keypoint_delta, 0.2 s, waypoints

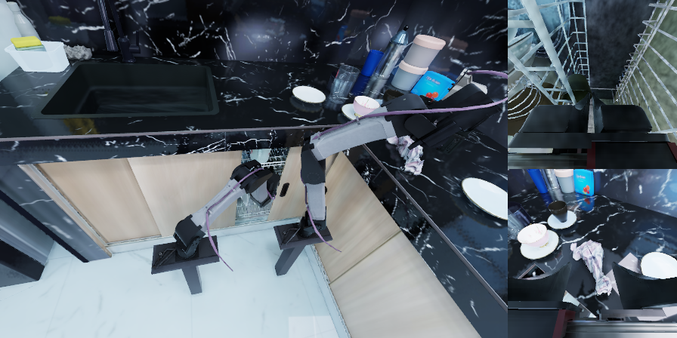R 529 300 489, 67 21 71, 73 0 -68, 86. L 170 800 797, -21 2 98, -2 -100 2, 5. Camera 416, 8 72 69, 99 -11 0

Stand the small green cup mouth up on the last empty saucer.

R500500500496500503503500497 L504497493498505499497495499
